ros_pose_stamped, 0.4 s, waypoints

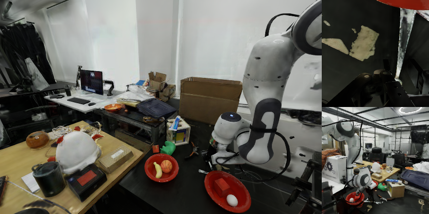R 525 -44 21, 18 -16 -97, 65 76 -1, 31. Camera 331 521 563, 69 -63 -36, -67 -74 1
pose: {position: {x: 0.5249, y: -0.0441, z: 0.0209}, orientation: {x: 0.346, y: 0.930, z: -0.046, w: 0.113}}
gripper: {position: 0.0310}

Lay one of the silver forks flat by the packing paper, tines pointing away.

pose: {position: {x: 0.5254, y: -0.0420, z: 0.0176}, orientation: {x: 0.357, y: 0.927, z: -0.043, w: 0.112}}
gripper: {position: 0.0000}
